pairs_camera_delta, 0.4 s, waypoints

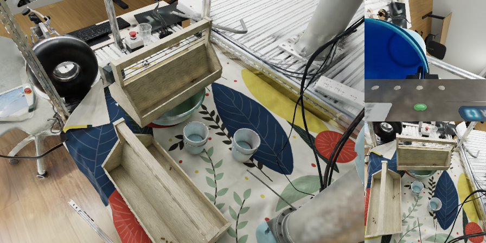R 92 -567 522, -17 -42 89, -31 -84 -45, 3. Camera 705, 1 -61 -79

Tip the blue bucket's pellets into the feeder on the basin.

position x=+4 y=-8 z=+0 rotation rx=-1.6 ry=+1.6 rz=-0.1 grip=-3
